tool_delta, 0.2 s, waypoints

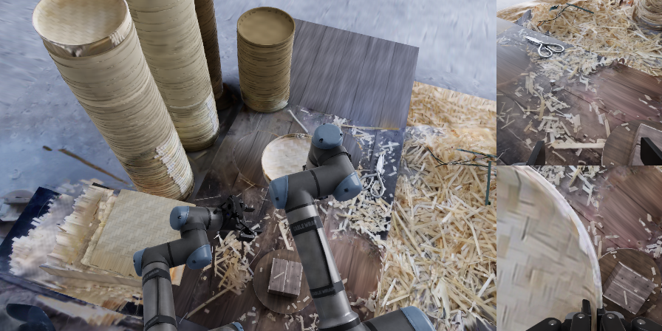R 205 1097 579, 1 100 0, 34 -1 -94, 7. L 33 1252 548, 80 57 21, 28 -3 -96, 88. Camera 1502, 0 85 53, 100 0 0

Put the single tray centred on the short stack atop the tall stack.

R500500500500500500493 L546460480520504548500
